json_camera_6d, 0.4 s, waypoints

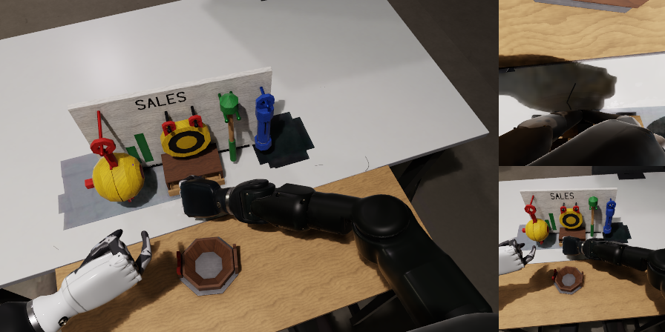R -112 74 934, -9 12 99, -98 18 -11, 0, tips -30 96 167, -31 124 173, -32 98 117, -52 101 114, -69 103 109. L -190 109 654, 15 -70 70, 99 7 -15, 33, tips -7 85 173, -7 138 185, 6 98 122, 25 101 123, 44 103 122. Camera 862, 0 -50 -87
{"right": {"position": [-0.112, 0.074, 0.934], "rotation": [0.188, 0.977, -0.098, -0.978, 0.177, -0.108], "gripper": 0.000, "thumb": [-0.030, 0.096, 0.167], "index": [-0.031, 0.124, 0.173], "middle": [-0.032, 0.098, 0.117], "ring": [-0.052, 0.101, 0.114], "little": [-0.069, 0.103, 0.109]}, "left": {"position": [-0.190, 0.109, 0.654], "rotation": [-0.060, -0.712, -0.700, 0.986, 0.066, -0.152], "gripper": 0.033, "thumb": [-0.007, 0.085, 0.173], "index": [-0.007, 0.138, 0.185], "middle": [0.006, 0.098, 0.122], "ring": [0.025, 0.101, 0.123], "little": [0.044, 0.103, 0.122]}}

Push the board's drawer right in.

{"right": {"position": [-0.115, 0.067, 0.937], "rotation": [0.186, 0.978, -0.094, -0.978, 0.175, -0.109], "gripper": 0.000, "thumb": [-0.030, 0.096, 0.167], "index": [-0.031, 0.124, 0.173], "middle": [-0.032, 0.098, 0.117], "ring": [-0.052, 0.101, 0.114], "little": [-0.069, 0.103, 0.109]}, "left": {"position": [-0.190, 0.109, 0.654], "rotation": [-0.061, -0.712, -0.699, 0.986, 0.064, -0.152], "gripper": 0.040, "thumb": [-0.007, 0.085, 0.173], "index": [-0.007, 0.138, 0.185], "middle": [0.006, 0.098, 0.122], "ring": [0.025, 0.101, 0.123], "little": [0.044, 0.103, 0.122]}}
